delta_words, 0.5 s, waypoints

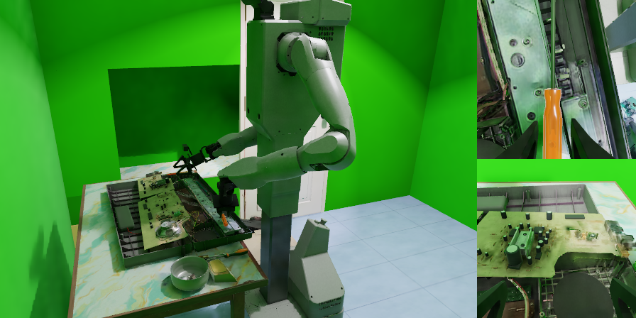R -315 675 1687, -88 38 -29, -32 -1 95, 89. L -60 734 1325, -7 93 36, 98 0 20, 29. Base. Camera 791, 0 34 94, 100 0 0

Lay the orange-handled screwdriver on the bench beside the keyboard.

R right 0 L left 1 down 14 away 5 cw 1 open 2 B500500500
